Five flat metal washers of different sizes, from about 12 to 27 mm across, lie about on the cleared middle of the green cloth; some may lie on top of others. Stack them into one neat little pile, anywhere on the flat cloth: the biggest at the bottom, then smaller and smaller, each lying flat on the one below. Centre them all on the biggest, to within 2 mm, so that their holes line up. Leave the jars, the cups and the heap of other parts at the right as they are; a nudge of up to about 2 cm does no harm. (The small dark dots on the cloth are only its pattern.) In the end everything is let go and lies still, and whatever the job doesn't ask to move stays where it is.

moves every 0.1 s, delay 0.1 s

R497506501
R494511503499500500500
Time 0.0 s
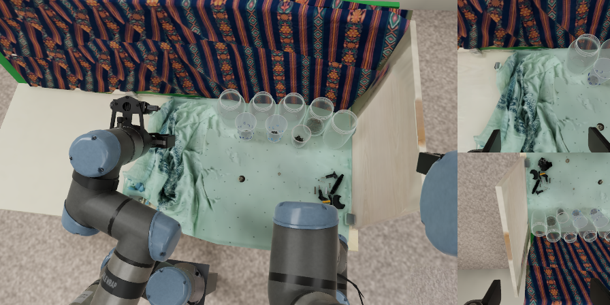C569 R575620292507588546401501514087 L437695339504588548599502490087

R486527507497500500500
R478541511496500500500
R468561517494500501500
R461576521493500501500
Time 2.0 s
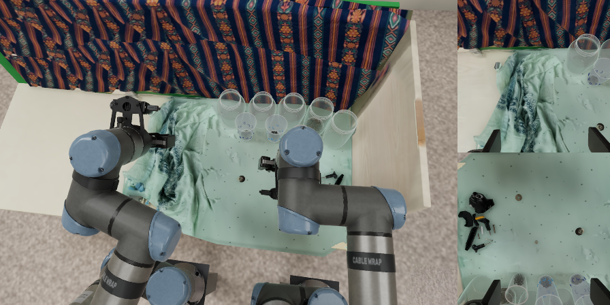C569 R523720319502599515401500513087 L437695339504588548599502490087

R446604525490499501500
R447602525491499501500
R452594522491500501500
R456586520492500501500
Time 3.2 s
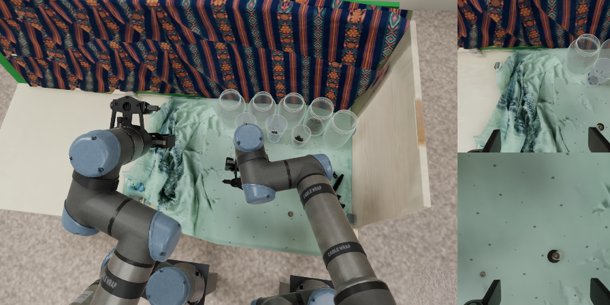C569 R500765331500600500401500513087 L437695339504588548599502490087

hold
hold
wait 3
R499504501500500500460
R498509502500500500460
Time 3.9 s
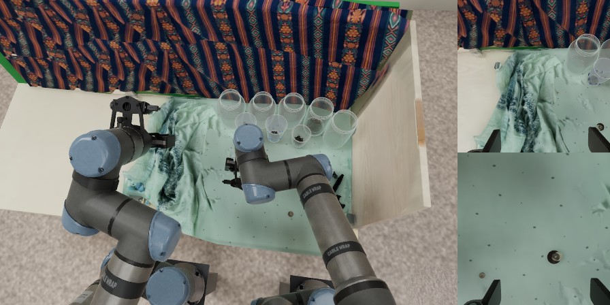C569 R500766331500600500401500513087 L437695339504588548599502490087

R494522504500500500460
R491534506
R487550508500500500464
R484563510500500500478
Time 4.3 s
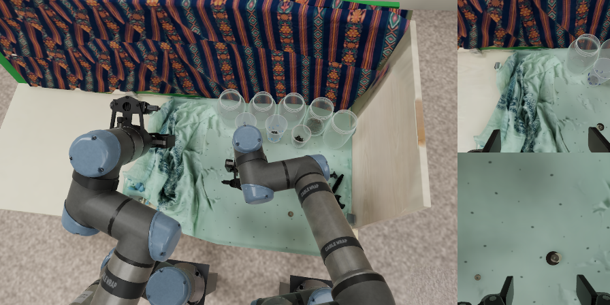C569 R499770332500600500401500513058 L437695339504588548599502490087

R484566511500500500493
R484565511
R487553509
R490541507
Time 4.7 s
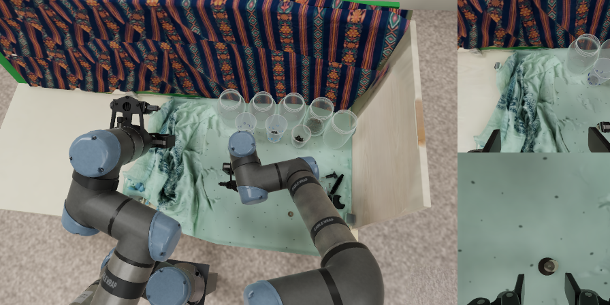C569 R495785335500600500401500513044 L437695339504588548599502490087

R494530504
R496522502
R498516501
R499512500
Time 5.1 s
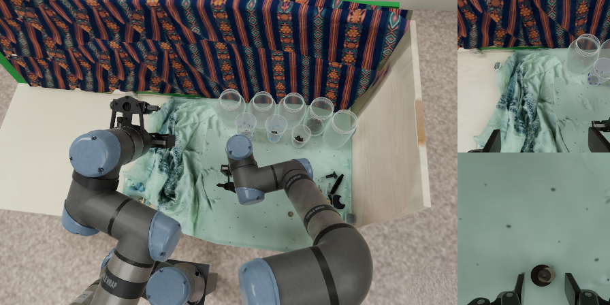C569 R493793336500600500401500513044 L437695339504588548599502490087

R500508500
R500505500
R500503500
hold
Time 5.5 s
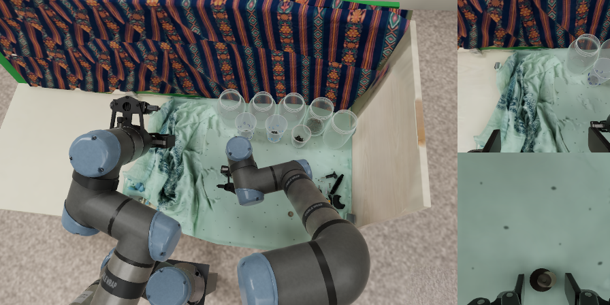C569 R493796336500600500401500513044 L437695339504588548599502490087

hold
hold
hold
hold
hold
hold
R500500500
R500501500
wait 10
R500500500500500500460
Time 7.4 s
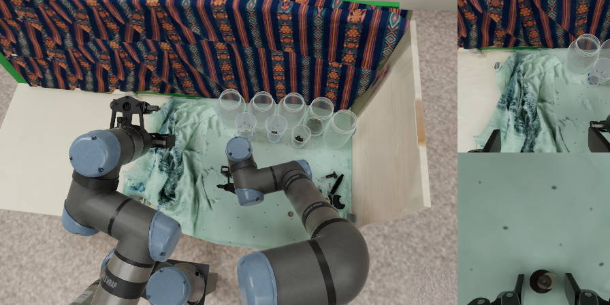C569 R493796336500600500401500513044 L437695339504588548599502490087

R500500500500500500460
R500500500500500500460
hold
R500500500500500500463
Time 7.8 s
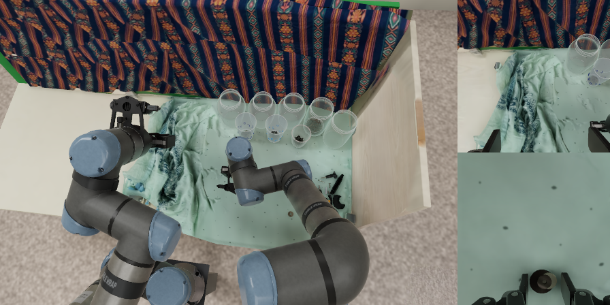C569 R493796336500600500401500513029 L437695339504588548599502490087

R500500500500500500478
R500500500500500500486
R500500500500500500486
R500497500500500500486
R500494500
R504489503
R507484506
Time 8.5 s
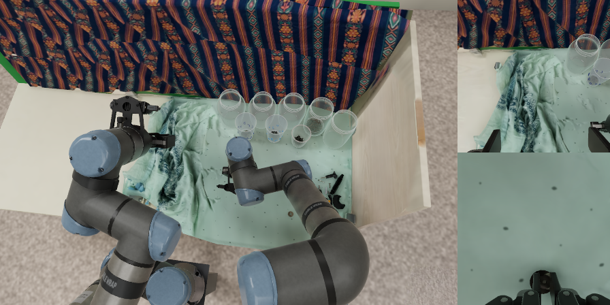C569 R493796336500600500401500513013 L437695339504588548599502490087

R518485516
R528488523
R529497524
R527505522
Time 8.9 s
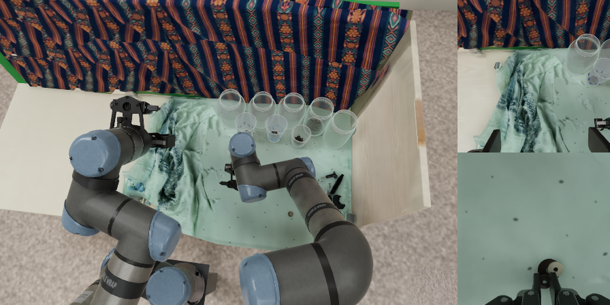C569 R496793338500600500401500513013 L437695339504588548599502490087

R519510516
R512512510
R507511506
R504510504
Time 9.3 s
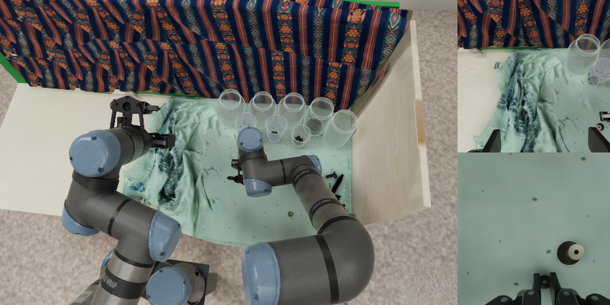C569 R501795342500600500401500513013 L437695339504588548599502490087

R502508502
R502505501
R501503501
hold
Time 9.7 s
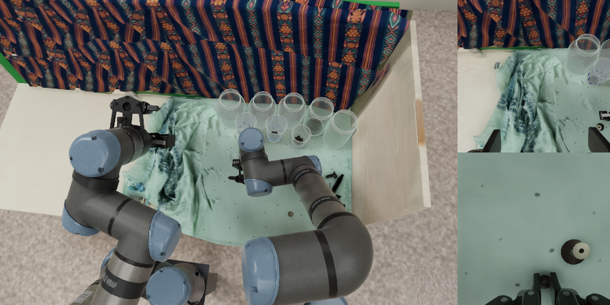C569 R502797343500600500401500513013 L437695339504588548599502490087

hold
hold
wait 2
R500500500500500500515
R500500500500500500515
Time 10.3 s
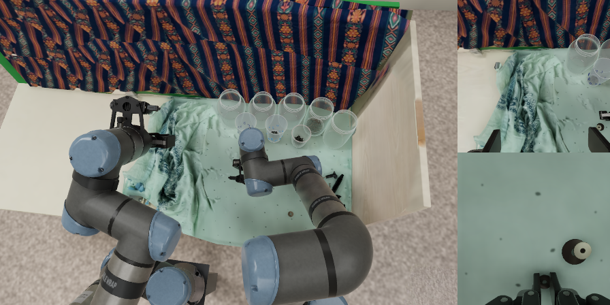C569 R502797343500600500401500513013 L437695339504588548599502490087

R500500500500500500515
R500500500500500500515
R500500500500500500515
hold
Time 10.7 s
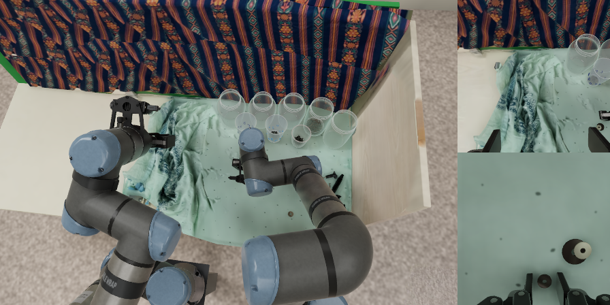C569 R502797343500600500401500513028 L437695339504588548599502490087

hold
hold
R500497500500500500515
R500494500500500500515
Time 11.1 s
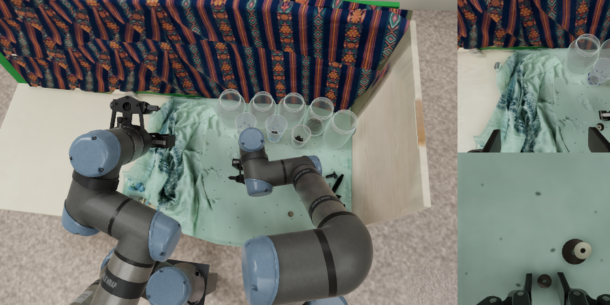C569 R502797343500600500401500513028 L437695339504588548599502490087

R496489497500500500515
R491483495500500500515
R479484487500500500509
R468487480
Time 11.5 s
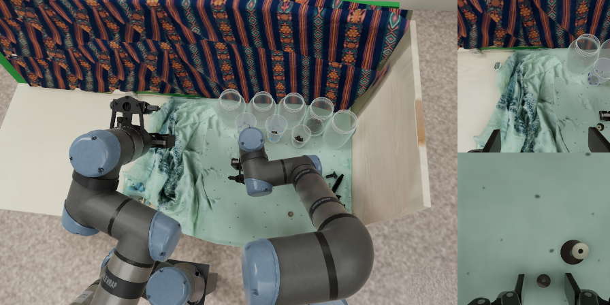C569 R502795342500600500401500513043 L437695339504588548599502490087

R467494479
R470501481
R479507486
R487510491
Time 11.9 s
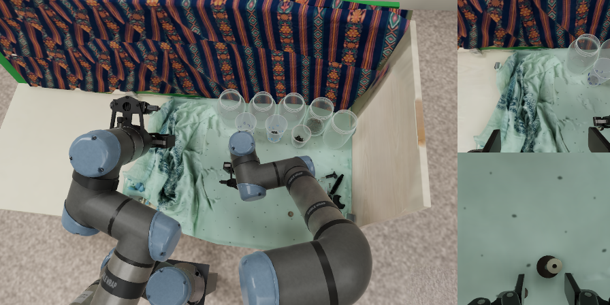C569 R494794338500600500401500513043 L437695339504588548599502490087

R492510495
R496509497
R498507498
R499505499
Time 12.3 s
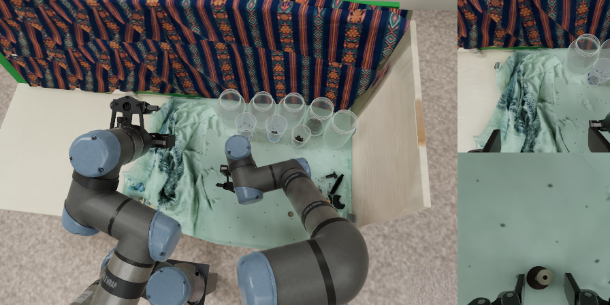C569 R492796337500600500401500513043 L437695339504588548599502490087

R499504499
R499502499
hold
hold
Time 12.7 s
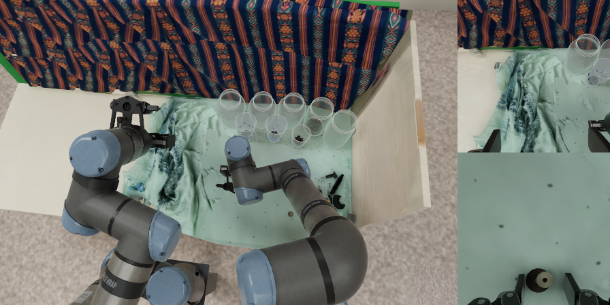C569 R492797336500600500401500513043 L437695339504588548599502490087

hold
hold
hold
hold
R500501500
hold
hold
R500500500
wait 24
R500500500500500500460
R500500500500500500460
R500500500500500500460
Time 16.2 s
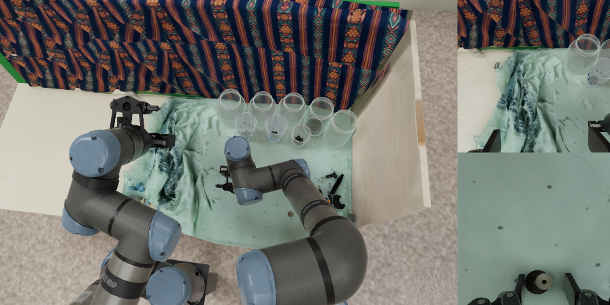C569 R492797336500600500401500513043 L437695339504588548599502490087

hold
R500500500500500500464
R500500500500500500478
R500500500500500500484
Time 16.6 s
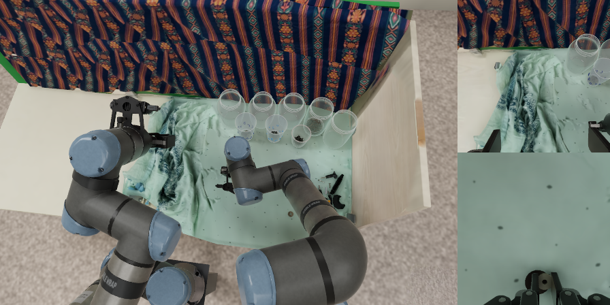C569 R492797336500600500401500513016 L437695339504588548599502490087

R500500500500500500484
R500497500500500500484
R500494500
R504489496
R507484493
R517486483
R527489474
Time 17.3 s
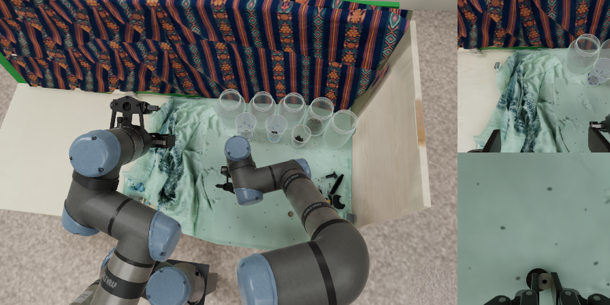C569 R492795336500600500401500513016 L437695339504588548599502490087

R528498473
R526505475
R518510482
R511512489
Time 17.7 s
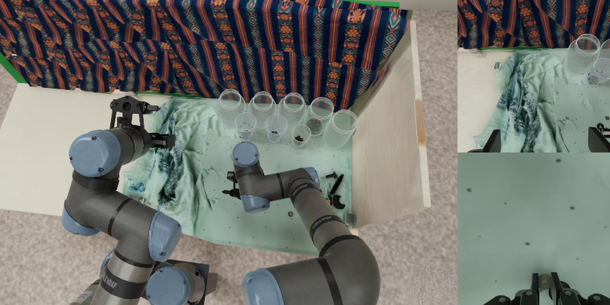C569 R498793330500600500401500513016 L437695339504588548599502490087

R506512494
R503511497
R502509498
R502506499
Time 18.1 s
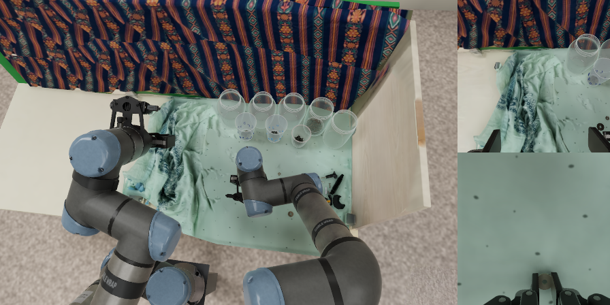C569 R500796328500600500401500513016 L437695339504588548599502490087

R501504499
R501502499
R501502499
hold
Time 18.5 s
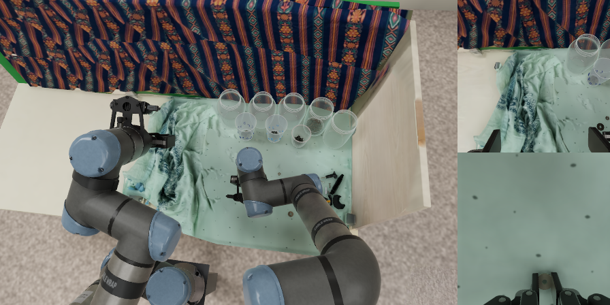C569 R500797328500600500401500513016 L437695339504588548599502490087

hold
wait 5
R500500500500500500515
R500500500500500500515
R500500500500500500515
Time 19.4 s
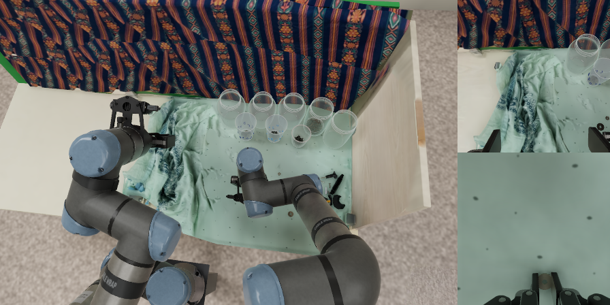C569 R500797327500600500401500513016 L437695339504588548599502490087

R500500500500500500515
R500500500500500500515
hold
hold
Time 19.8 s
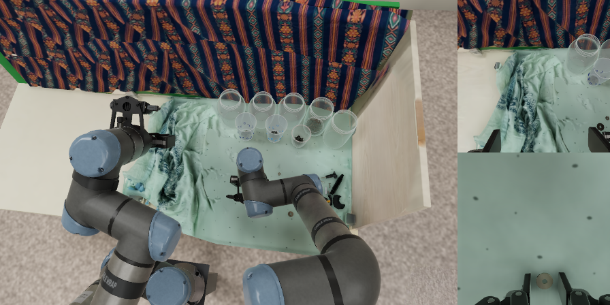C569 R500797327500600500401500513031 L437695339504588548599502490087

hold
R500497500500500500513
R500494500500500500513
R504490497500500500513
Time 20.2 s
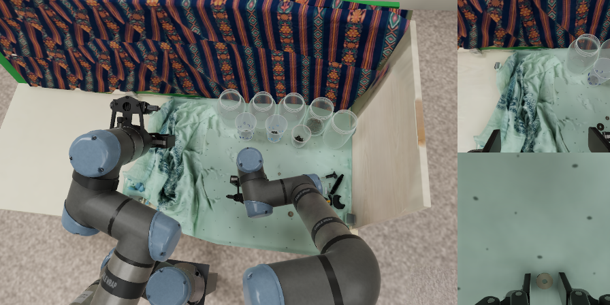C569 R500797327500600499401500513031 L437695339504588548599502490087

R509486495501500500513
R522486487501500500507
R534487478
R549490467
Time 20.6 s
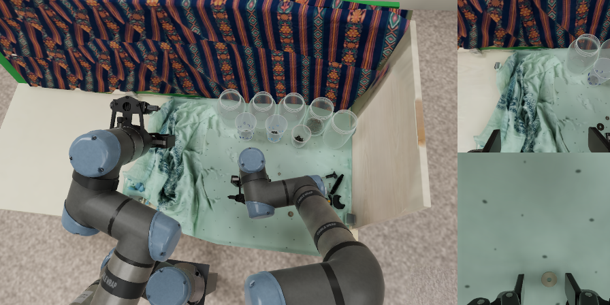C569 R503795326500600500401500513044 L437695339504588548599502490087

R561492459
R570495453
R575498450
R571501452
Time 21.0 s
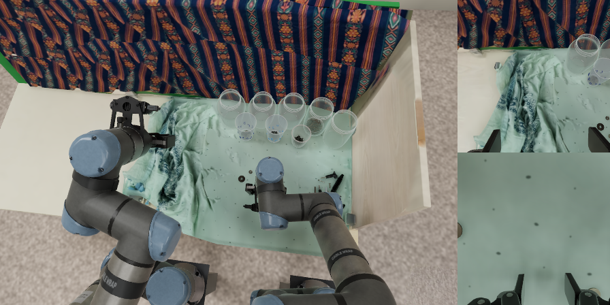C569 R516792317500600500401500513044 L437695339504588548599502490087

R566504455
R552507464
R539510472
R525511482
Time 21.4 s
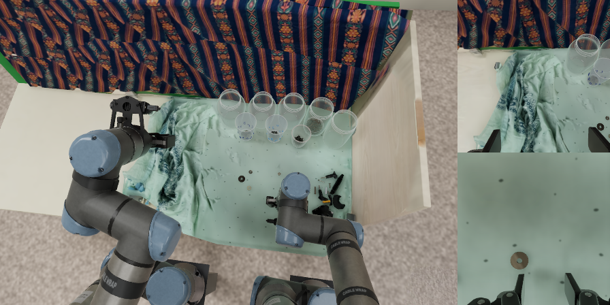C569 R533793306500600500401500513044 L437695339504588548599502490087

R515512490
R508510495
R504509497
R501507499
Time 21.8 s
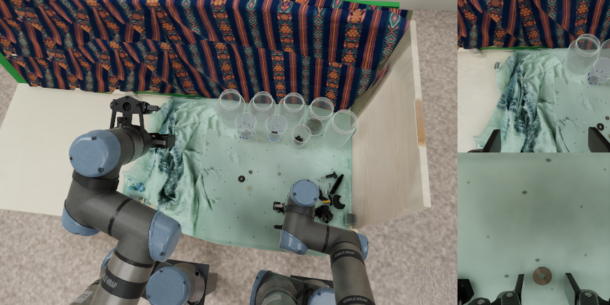C569 R537796303500600500401500513044 L437695339504588548599502490087

R500505499
R500503500
hold
hold
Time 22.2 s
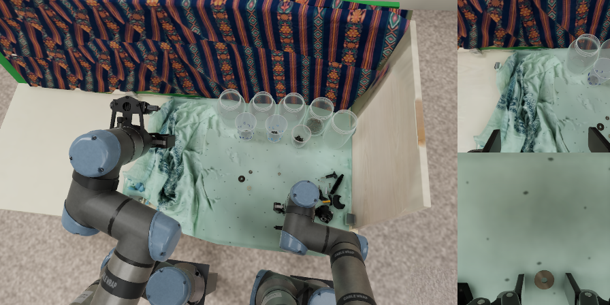C569 R537797303500600500401500513044 L437695339504588548599502490087

hold
hold
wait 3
R500500500500500500460
R500500500500500500460
